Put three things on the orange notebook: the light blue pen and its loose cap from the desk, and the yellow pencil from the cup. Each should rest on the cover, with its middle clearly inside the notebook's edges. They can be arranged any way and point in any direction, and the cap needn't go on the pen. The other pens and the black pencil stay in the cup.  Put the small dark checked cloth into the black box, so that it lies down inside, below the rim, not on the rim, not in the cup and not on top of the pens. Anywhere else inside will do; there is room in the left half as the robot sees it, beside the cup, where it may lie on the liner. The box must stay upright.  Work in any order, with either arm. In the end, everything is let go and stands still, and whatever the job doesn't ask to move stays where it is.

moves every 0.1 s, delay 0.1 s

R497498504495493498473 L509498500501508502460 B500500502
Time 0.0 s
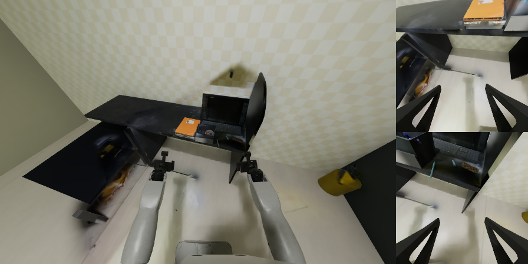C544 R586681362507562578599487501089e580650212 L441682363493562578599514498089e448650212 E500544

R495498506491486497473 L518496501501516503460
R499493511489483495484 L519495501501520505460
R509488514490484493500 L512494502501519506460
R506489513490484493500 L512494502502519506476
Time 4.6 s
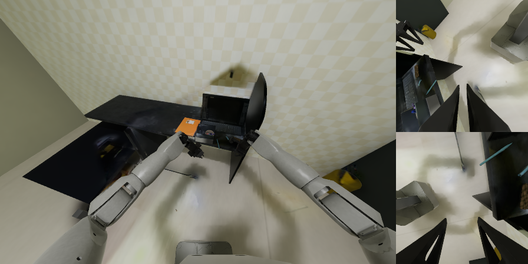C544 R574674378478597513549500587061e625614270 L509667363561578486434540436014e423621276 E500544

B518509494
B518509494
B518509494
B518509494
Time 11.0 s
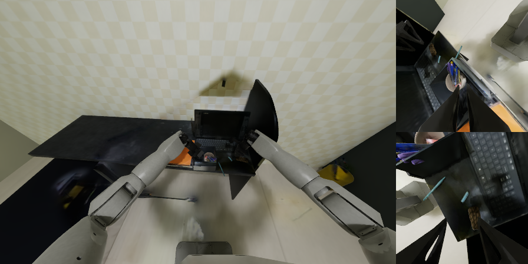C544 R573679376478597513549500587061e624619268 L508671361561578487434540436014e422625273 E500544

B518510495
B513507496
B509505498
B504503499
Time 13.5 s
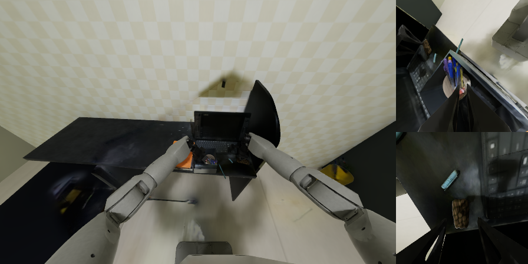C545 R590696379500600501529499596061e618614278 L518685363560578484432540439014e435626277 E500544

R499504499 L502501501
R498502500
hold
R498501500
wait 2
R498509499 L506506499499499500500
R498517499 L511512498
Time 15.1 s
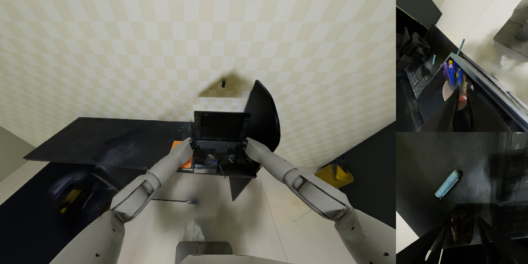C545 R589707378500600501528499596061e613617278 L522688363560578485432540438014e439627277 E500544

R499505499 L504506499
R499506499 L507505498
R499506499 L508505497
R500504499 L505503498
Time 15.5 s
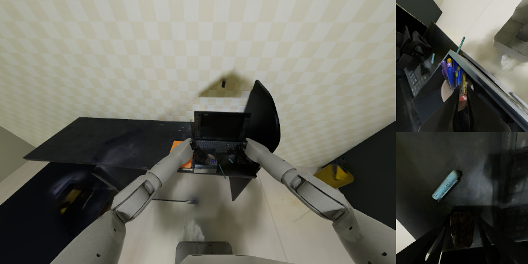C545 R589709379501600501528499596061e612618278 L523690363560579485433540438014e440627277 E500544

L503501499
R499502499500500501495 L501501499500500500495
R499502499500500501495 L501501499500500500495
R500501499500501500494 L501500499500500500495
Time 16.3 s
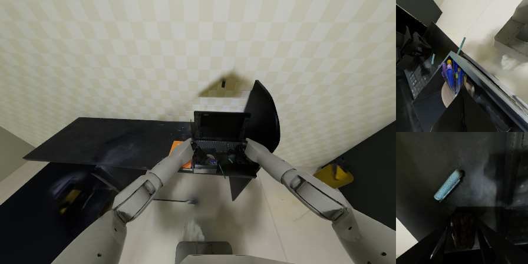C545 R589709378499600499529501596051e611618278 L524690363560579485433540438000e440627278 E500544

R502501502501500499494
R501501502501500499494
R502501502501500499494
R502501502501500499494
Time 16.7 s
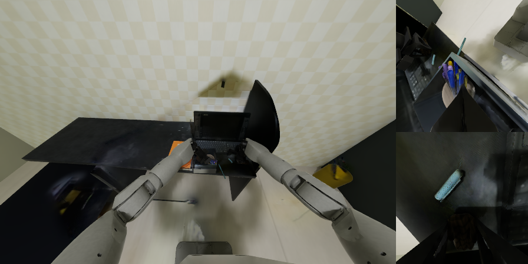C545 R588709378499600499529501596046e611618278 L524690363560579485433540438000e440627278 E500544

R502501502501500499507
R502501502
R502501502
R502501502
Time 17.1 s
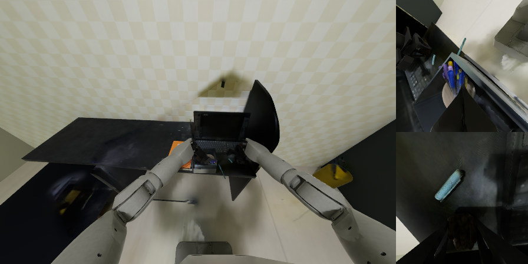C545 R588709378499600499529501596046e611618278 L524690363560579485433540438000e440627277 E500544

R502501502
R502501502
R502501502
R502501502
R502501502
R503501502
R502501502
R502501502
R502501502
R503501502
R502501502
R502501502 L499501500500500500515
R503501502 L498501499500500500515
R502501502 L497502498500500500512
R502501502 L497503497
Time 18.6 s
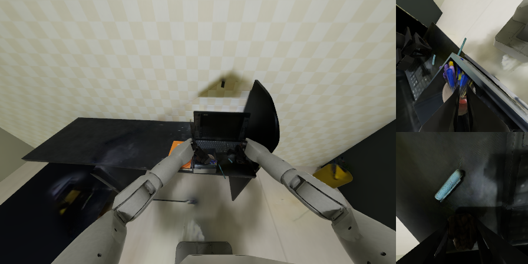C545 R588709378499600499529501596046e611618278 L524690363561578485433540438014e440627277 E500544

R502501502 L496502498
R503501502 L496501499
R502501502 L498500500
R502501502
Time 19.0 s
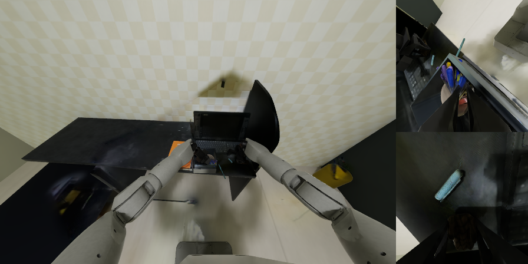C545 R588709378499600499529501596046e611618278 L523691362560578485433540438014e440628277 E500544

R503501502
R502501502
R502501502
R503501502
R503501502
R502501502
R502501502
R502501502
R502501502
R503501502 L494493501
R503501502 L489486503
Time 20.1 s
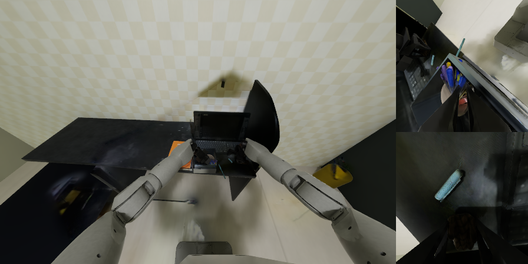C545 R588709378499600499529501596046e611618278 L523691362560578485433540438014e439627277 E500544

R502501502 L485482504
R502501502 L484481505
R502501502 L490489503
R503501502 L497495502
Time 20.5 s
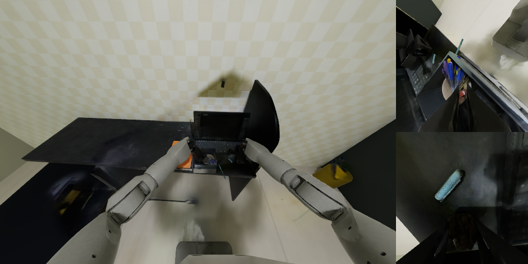C545 R588709378499600499529501596046e611618279 L518686363560579485432540438014e435627276 E500544

R502501502
R502501502 L502499500
R503501502 L502499499
R503501502 L502499499
R502501502
R502501502
R502501502
R502501502
R502501502
R503501502
R502501502
R503501502 L499500500503506502500
R503501502 L499501499507513504500
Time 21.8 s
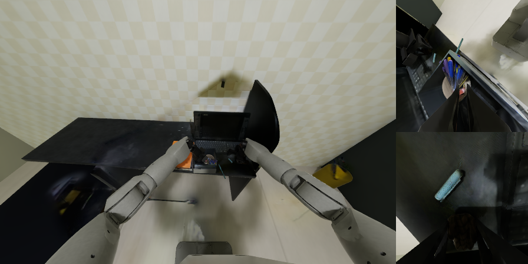C545 R588709378499600499529501596046e611618279 L517686363560579485432540439014e434626277 E500544

R502501502 L499500500510517505500
R502501502 L500498502510517504500
R502501502 L499499502510516504500
R503501502 L499499501510516504500
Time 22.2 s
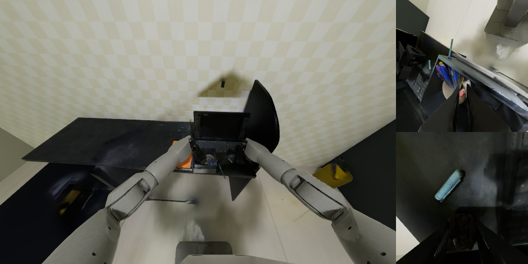C545 R588709378499600499529501596046e611618279 L517687362551584482418541460014e435624279 E500544

R503501502 L500502499509514504500e493488510
R502501502 L501503499507512503500e492487511
R502501502 L498503502505507502500
R502501502 L496502506
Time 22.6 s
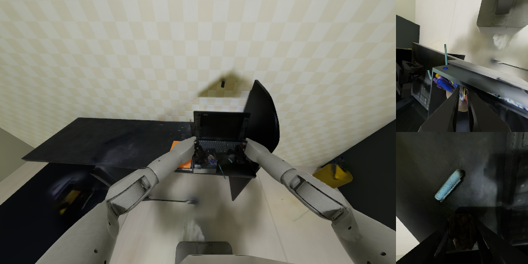C545 R588709378499600499529501596046e611618279 L520688360544588482411541480014e434621282 E500544

R502501502 L498506502
R502501502 L499507500e496492507
R503501502 L500504500e495491507
R503501502 L497501501
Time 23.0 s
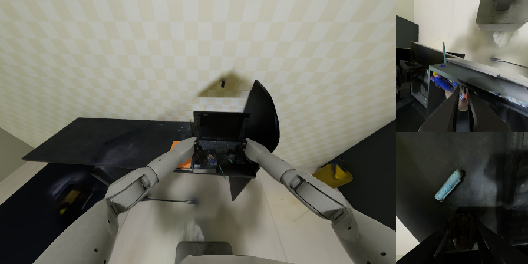C545 R588709378499600499529501596046e611618279 L520692359544588482411541482014e434620283 E500544

R502501502 L496495507
R503501502 L496496505
R503501502 L497499502
R503501502 L497500502
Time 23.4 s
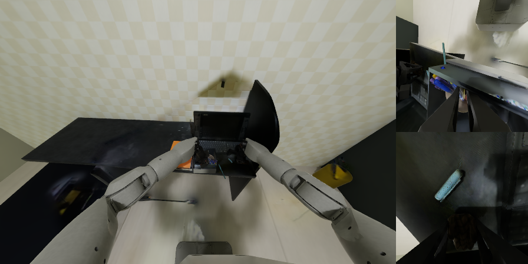C545 R588709378499600499529501596046e611618279 L520690360544588483411541482014e433619284 E500544

R503501502 L497500502
R502501502 L498500501
R502501502
R502501502
R503501502
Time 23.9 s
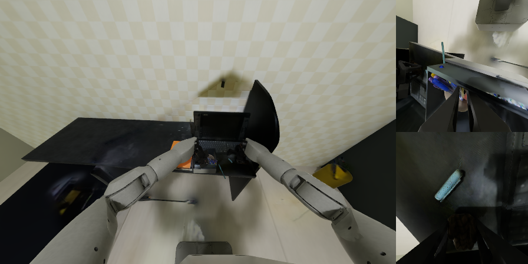C545 R588709378499600499529501596046e611618279 L519690361544588483411541481014e433619284 E500544

R503501502
R503501502
R503501502 L501502500
R502501502 L502505500
R503501502 L501505499
R503501502 L502506498e499493506
R502501502 L504507497e499491508
R503501502 L501504500
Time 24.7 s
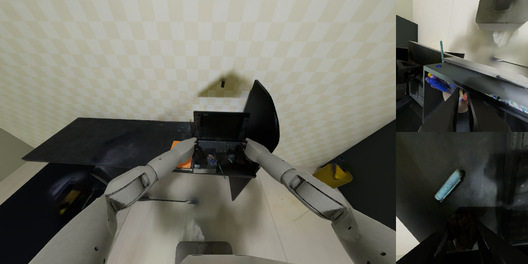C545 R588709378499600499529501596046e611618279 L519692360544588483411541482014e433618285 E500544

R503501502 L499499504
R503501502 L500499502
R503501502
R503501502
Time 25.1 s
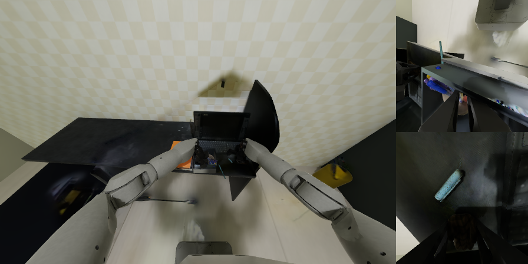C545 R588709378499600499529501596046e611618279 L519693361544588483411541482014e433617286 E500544

R503501502
R503501502
R503501502
R503501502
R502501502
R503501502
R503501502
R503501502
R503501502 L500500500500500500495
R502501502 L499500500500500500495
R503501502 L499500500500500500495
R503501502 L500500500500500501495
R503501502 L500500500500500500495
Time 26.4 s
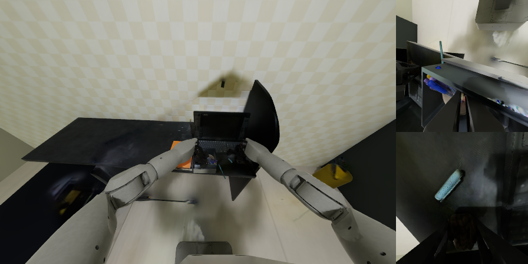C545 R588709378499600499529501596046e611618279 L520693361544588483411541482006e433617286 E500544

R503501502
R502501502
R503501502
R503501502 L500500500500500500507
R503501502
R503501502
R503501502
R503501502
R503501502
R503501502
R503501502
R503501502
R503501502
R503501502
R503501502
R503501502
R499488502 L500495502495500501500
R496475502 L501490504490500502500
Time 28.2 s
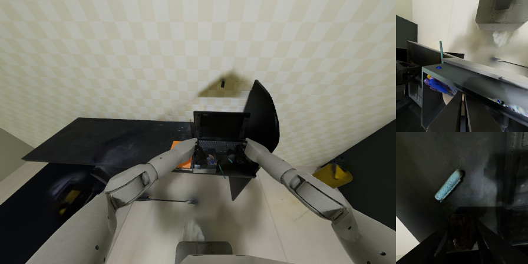C545 R588709378499600500529501596046e611618278 L519693361544588482411541480004e433616286 E500544

R492465501 L501487507488501503500
R495463500500501500500 L505484509489501502500
R496463502503508504500 L506484506489500501500e520483519
R493465501506514508500 L506485503489500501500e518483517
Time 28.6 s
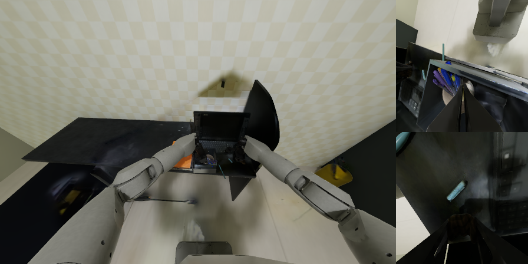C545 R582696378498600502531498595046e616617276 L519688362542584466410533472004e440612292 E500544

R490468498507516510500 L502482498494501501500
R489476490505515509500 L501479495
R486478488504515510500 L500478489
R484475490505515510500 L494482487
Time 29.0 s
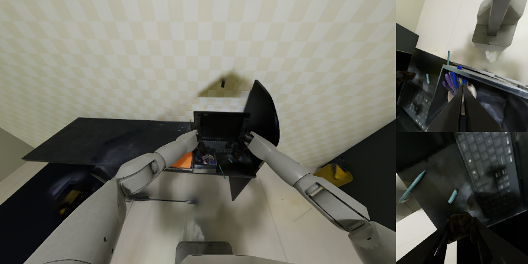C545 R578685380488598514550494586046e620619270 L521682360540583461409531472004e440609295 E500544

R484473492505515510500e478535469 L494480488
R483473492505515510500e433558463 L496477489
R476476491506517512500e402566462 L498470492
R464475486506519516500e380565461 L498464495
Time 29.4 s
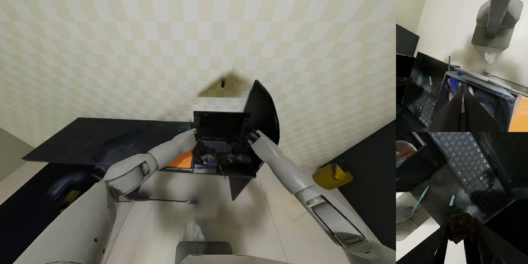C545 R577673381482595526565491576046e615628262 L519675355540583460409531472004e432607293 E500544

R465468485507523518500e364558462 L498459501
R473461487509528519500e351548464 L499457504
R485467486507526516500e371538469 L500473503e490484507
R492475485505523514500e390529473 L500489502e494490504
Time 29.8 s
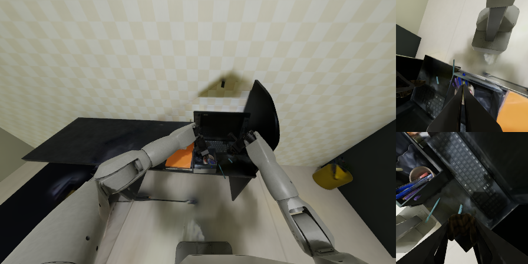C545 R566667380476591534572493569046e593640257 L519659355540583461409531472004e427603295 E500544

R495484483502520512500e409522476 L498499501
R498493482500516510500e428516480
R499499484499512508500e448511484
R497501488499507506500e468506489
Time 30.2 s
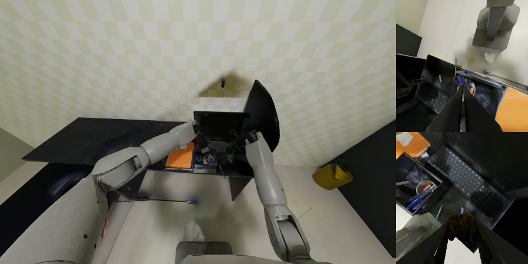C545 R567662378475588541582497557046e576644253 L519658356540583462409531473004e426600296 E500544

R492500493499501504500
R495498498
R501496501
R502496501
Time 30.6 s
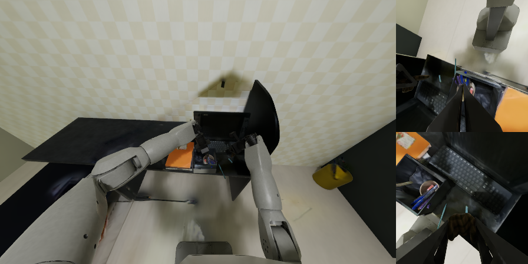C545 R565664376473588540583500556046e570646250 L519658356540583462409531472004e426601296 E500544

R502496500
R501497500
R501498500
hold
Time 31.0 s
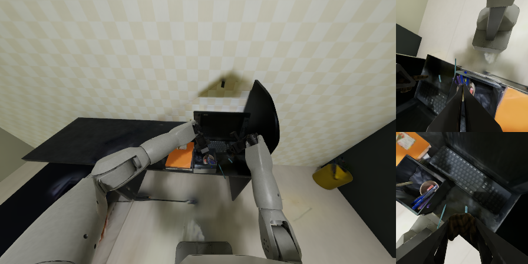C545 R565663376473587540583500556046e571645251 L519658356540583462409531472004e426601296 E500544

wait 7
R499499501e499500500
R499498503501500499500e501500500
R497494506504499499500e505499501
R497491509506498499500e509499501
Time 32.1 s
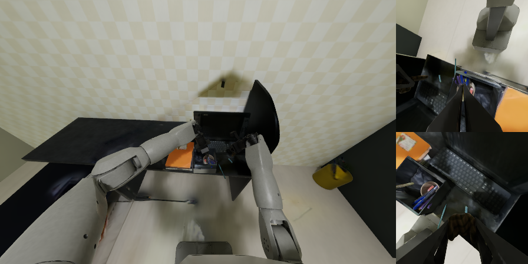C545 R565662377472587541583500556046e571645251 L519658356540583462409531472004e426601296 E500544

R495489510507497499500e513499501
R494488513508497499500e516498502
R493485514510496499500e519498502
R492483515511496499500e521497502
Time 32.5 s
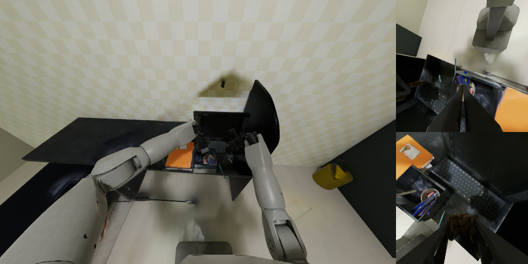C545 R561657382470581550580493559046e577645251 L519658356540583462409531472004e426601296 E500544

R491482514511497500500e523497502
R489482513510497500500e525496502
R489482512510497501500e527495502
R489483511511498502500e528494502
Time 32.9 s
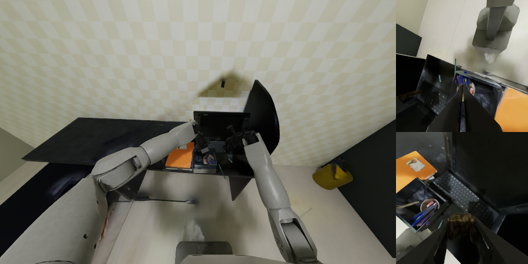C545 R555650387466573560578486561046e586644252 L519658356540583462409531472004e426601296 E500544

R490485509510499502500e529494500
R490489506508500503500e530493500
R490490504507501504500e530492500
R493492503506502504500e531491500
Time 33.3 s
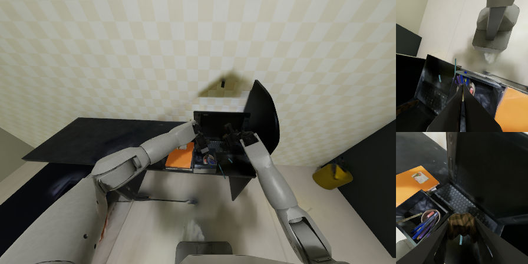C545 R549646390462563568579484559046e597641252 L519658356540583462409531472004e426601296 E500544

R496496500505502504500e531490499
R499500498503503504500e530490498
R502504497501505504500e529489498
R504507495500506504500e528489498
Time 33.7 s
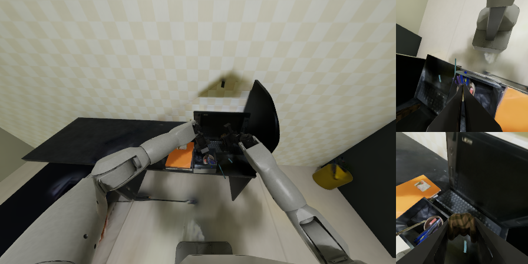C545 R547645389461558572582487555046e607638251 L519658356540583462409531472004e426601296 E500544

R506509494499506504500e527488497
R509511493498507503500e525488497
R511514492496508502500e523488498
R511513491496507502500e521489498
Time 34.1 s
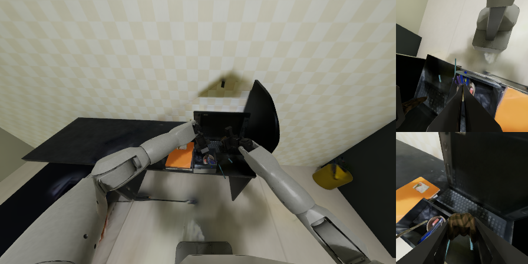C545 R548650386465558573588494547046e616634250 L519658356540583462409531472004e426601296 E500544

R512513491496506501500e519490497
R513513492496506501500e517491497
R512513493496506500500e514492498
R510510494497505500500e511493498
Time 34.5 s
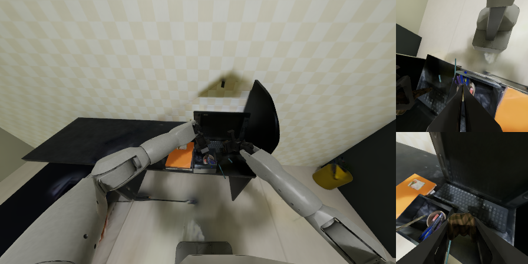C545 R552656382470562572592499540046e623631249 L519658356540583462409531472004e426601296 E500544

R507506496498504500500e508495499
R505502498e505497499
Re502499500
hold
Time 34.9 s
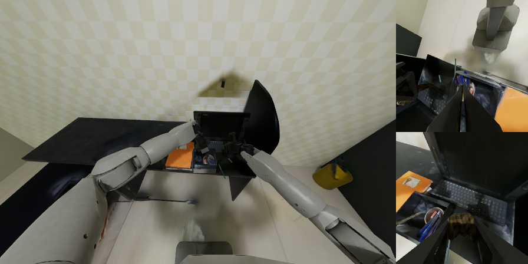C545 R555659380473565571593500535046e626629249 L519658356540583462409531472004e426601296 E500544

hold
hold
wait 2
R488501498499502500500 L489503502504499501500
R477501497497504500500 L478505505508499503500
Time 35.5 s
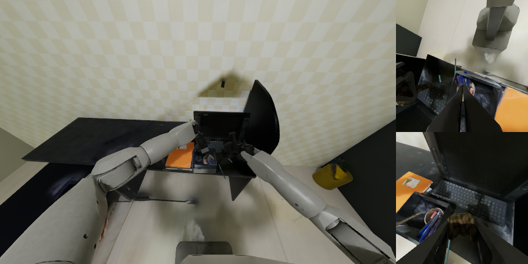C545 R555659380474564572594499534046e625629249 L518658356540584462409531473004e425600295 E500544

R465500495496504502500 L469507506510499504500
R458499493496503503500e478508511 L467507507510498504500
R462499494497503502500e482504512 L469506505510499504500
R468499496497503501500 L471506505510499504500
